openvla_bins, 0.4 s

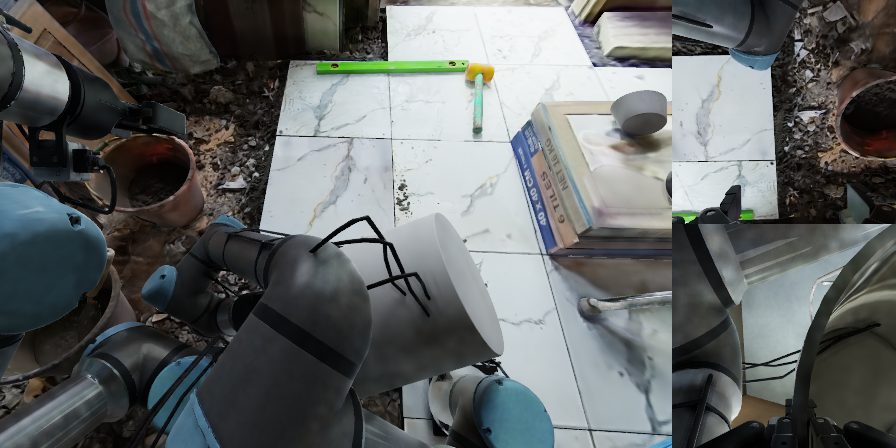R -39 129 472, 80 -27 -53, 60 33 73, 8. L -282 -144 451, 5 -7 100, -100 -4 5, 87. Camera 770, -2 -43 -90

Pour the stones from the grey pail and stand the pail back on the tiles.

131 127 127 128 125 130 0 128 128 128 128 128 128 253
